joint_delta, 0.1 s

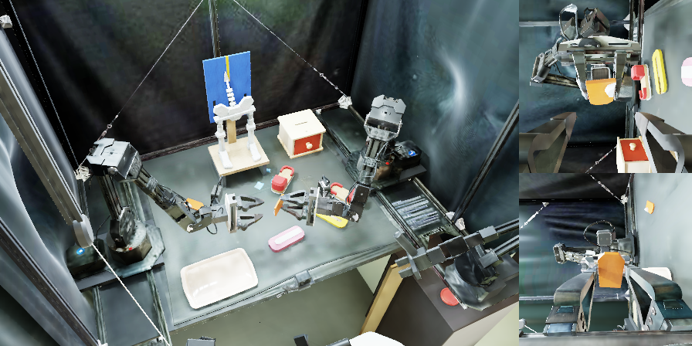R joints 43 24 24 83 -84 49, -126 -17 180, 60 80 -1, -1 -1 -100, 35. L joints -27 1 58 -27 -61 -76, -122 59 178, -8 -100 -5, 1 5 -100, 60. Camera -826 349 1153, 63 -26 -73, -38 -92 0

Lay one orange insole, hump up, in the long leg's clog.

R499498499498500498487 L492515494521472480501
